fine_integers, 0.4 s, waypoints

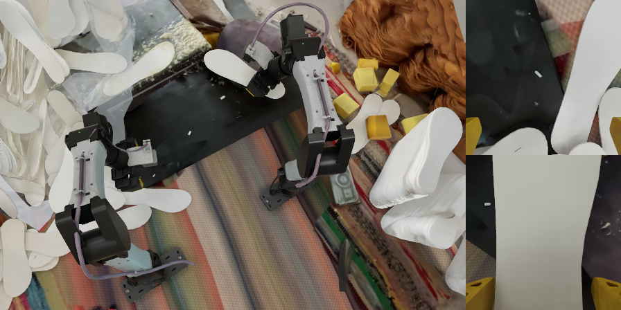R 294 -299 244, 49 31 -81, 49 -87 -4, 68. L 286 133 121, -12 -25 -96, -94 35 2, 94. Camera -113 43 1023, 29 -19 -94, -54 -84 0
29439,-29936,24398,-27335,-6961,-8625,6816,28566,13327,12070,16486,-23756,2090,9357

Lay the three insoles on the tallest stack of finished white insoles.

26755,-34772,30572,-28058,-4440,-11180,6235,28563,13327,12066,16362,-23859,1957,9400
